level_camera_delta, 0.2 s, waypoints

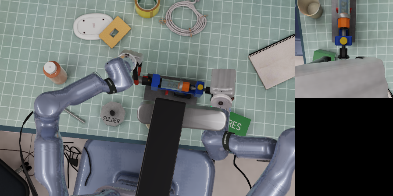R 226 1216 258, -17 99 3, 15 0 99, 58, tips -14 55 149, -28 126 147, -27 76 81, -46 82 80, -63 89 75. L -35 1266 302, 29 76 -58, 13 57 81, 24, tips 13 71 142, 28 113 140, 26 80 79, 43 82 74, 61 89 69. Camera 1386, 0 98 18, 100 0 0

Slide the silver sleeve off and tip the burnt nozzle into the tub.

R500500500500500500497t500500500i500500500 L499500498499500500476t500500500i500500500
